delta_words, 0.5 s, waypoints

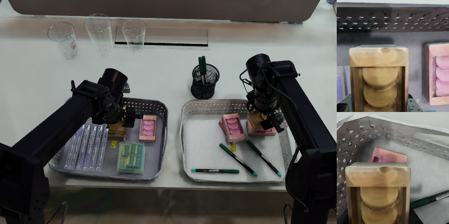R 299 772 418, 26 96 6, 30 -2 -95, 51. L -146 794 414, 5 97 26, 99 -2 -11, 55. Camera 870, 1 87 49, 100 -1 0

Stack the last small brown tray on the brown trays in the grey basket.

R up 4 tipaway 1 cw 1 close 6 L left 4 down 4 away 2 ccw 1 tipleft 1 open 7
